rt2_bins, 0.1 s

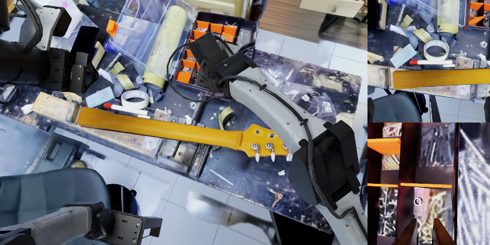R 459 96 42, 47 16 -87, -4 -98 -20, 15. L 278 350 314, 45 -2 -89, -2 -100 1, 98. Camera 70 40 721, 32 16 -93, 20 -97 -10

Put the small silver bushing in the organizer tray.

0 125 127 139 128 128 128 189 128 128 128 128 128 128 0
